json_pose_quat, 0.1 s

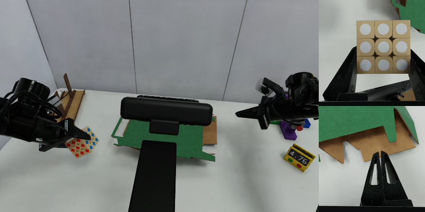R 378 -229 152, 32 81 -49, 93 -36 0, 0. L 203 236 151, 46 -42 -78, 12 -84 52, 55. Camera -154 -37 593, 77 10 -63, 13 -99 0
{"right": {"position": [0.378, -0.229, 0.152], "rotation": [0.282, -0.712, -0.490, -0.416], "gripper": 0.000}, "left": {"position": [0.203, 0.236, 0.151], "rotation": [0.252, 0.936, 0.123, 0.214], "gripper": 0.055}}

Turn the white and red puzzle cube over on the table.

{"right": {"rotation": [0.283, -0.713, -0.489, -0.415]}, "left": {"position": [0.198, 0.203, 0.156], "rotation": [0.291, 0.933, 0.127, 0.168], "gripper": 0.049}}
